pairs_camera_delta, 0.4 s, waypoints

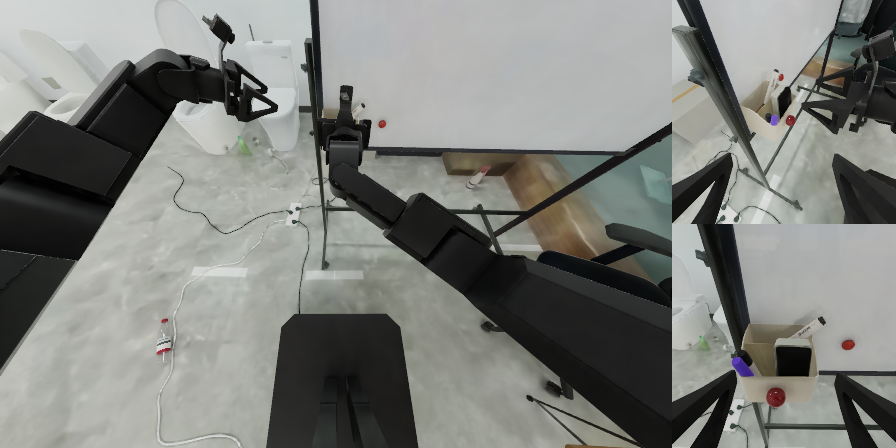R 22 -270 510, 3 -74 67, 100 4 -1, 82. L -160 -294 438, 82 -13 56, 43 79 -45, 85. Base. Camera 1337, 0 -50 -87

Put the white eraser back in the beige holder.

R: position x=+2 y=+3 z=+1 rotation rx=-0.2 ry=+0.1 rz=+0.1 grip=-1 | L: position x=+0 y=+0 z=+0 rotation rx=+0.1 ry=+0.1 rz=+0.1 grip=-1 | base forward=+0 left=+0 turn_left=+0.0
